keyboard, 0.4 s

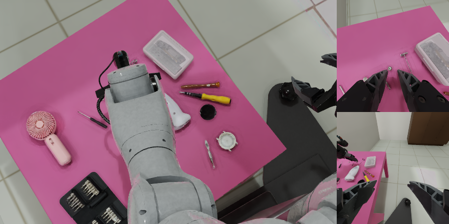R 304 963 361, -51 58 64, 79 3 61, 79. L -102 1107 389, -13 90 41, 95 0 30, 22. Camera 1133, 0 96 27, 100 0 0

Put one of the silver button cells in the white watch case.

L> a7 w4 i1 q3 j1 x1
